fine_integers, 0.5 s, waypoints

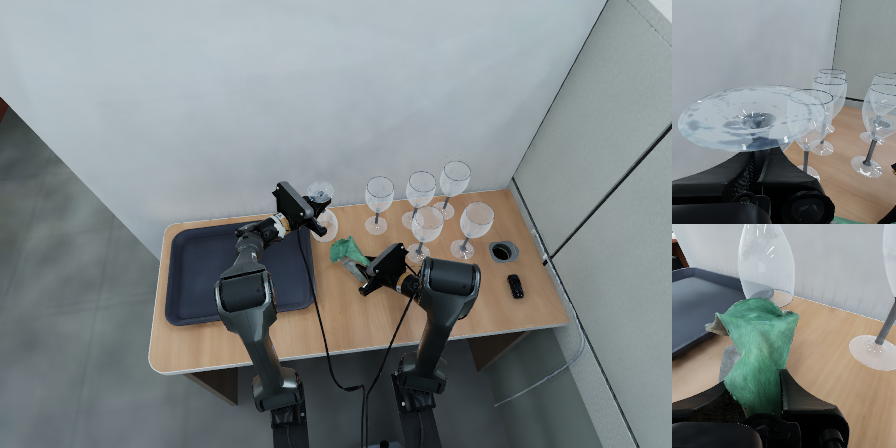R 321 -78 55, 68 59 -43, 63 -77 -7, 29. L 443 10 198, 54 -82 -18, -84 -54 0, 6. Camera -173 26 1047, 54 -4 -84, -11 -99 -3
32077,-7770,5501,-22390,-7456,-13648,2943,44324,978,19832,17894,-9756,14899,616

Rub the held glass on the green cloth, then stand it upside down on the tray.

36483,-9311,6400,-21208,-9316,-13672,0,44321,976,19833,17890,-9774,14909,0
